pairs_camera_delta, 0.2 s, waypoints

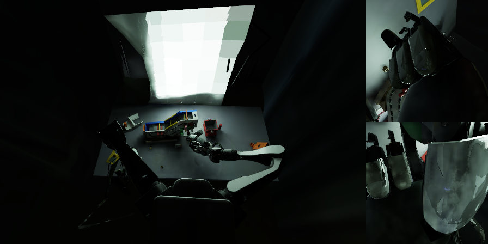R 59 105 1204, -62 -69 38, -14 -37 -92, 51, tips 29 109 75, 31 33 81, 27 73 8, 43 70 -3, 56 69 -17. L -315 264 1207, 14 46 88, -51 -73 46, 38, tips 26 -101 81, 27 -37 83, 22 -72 16, 38 -71 6, 54 -70 -5. Camera 1221, 2 -54 -84

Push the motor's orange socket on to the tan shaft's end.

R: position x=+8 y=-2 z=+4 rotation rx=+0.4 ry=+1.8 rz=+0.0 grip=-49 thumb thumb_x=+0 thumb_y=+0 thumb_z=+0 index index_x=+0 index_y=+0 index_z=+0 | L: position x=+0 y=+0 z=+0 rotation rx=-0.1 ry=+0.1 rz=-0.1 grip=-1 thumb thumb_x=+0 thumb_y=+0 thumb_z=+0 index index_x=+0 index_y=+0 index_z=+0 middle middle_x=+0 middle_y=+0 middle_z=+0 ring ring_x=+0 ring_y=+0 ring_z=+0
